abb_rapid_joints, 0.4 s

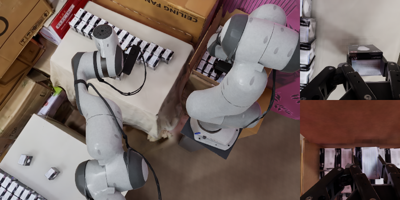R joints -69 7 -11 -166 4 150 5, 29 -527 2, -5 39 -92, 100 3 -4, 32. L joints -45 58 -11 -58 7 109 -64, 455 -294 80, -10 6 -99, -17 98 8, 45. Camera 124 -16 1362, 11 -18 -98, -86 -51 0
T_ROB_R: MoveAbsJ [-69.2,7.1,-11.4,-166.4,3.9,150.1,5.0], vmax, fine, tool0;
T_ROB_R: g_MoveTo 31.7;
T_ROB_L: MoveAbsJ [-45.4,58.3,-11.1,-57.9,6.9,109.3,-63.6], vmax, fine, tool0;
T_ROB_L: g_MoveTo 44.9;

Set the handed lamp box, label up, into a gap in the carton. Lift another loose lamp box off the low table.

T_ROB_R: MoveAbsJ [-69.4,8.8,-11.0,-166.5,5.2,152.0,3.9], vmax, fine, tool0;
T_ROB_R: g_MoveTo 31.8;
T_ROB_L: g_MoveTo 44.6;
